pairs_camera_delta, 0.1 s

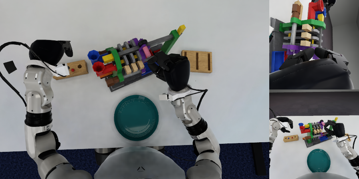R 50 -88 520, -76 -47 46, -13 -58 -80, 0, tips -10 80 120, -10 87 118, -48 41 56. L -225 -96 564, 13 10 99, 25 -97 6, 29, tips 9 59 124, 10 96 131, 47 35 55. Camera 692, 1 -20 -98

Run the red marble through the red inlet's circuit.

R: position x=-1 y=-1 z=+1 rotation rx=-0.2 ry=+0.4 rz=-0.1 | L: position x=-13 y=+5 z=+31 rotation rx=+0.6 ry=+0.0 rz=-7.3 grip=-4 index index_x=+0 index_y=+0 index_z=+0
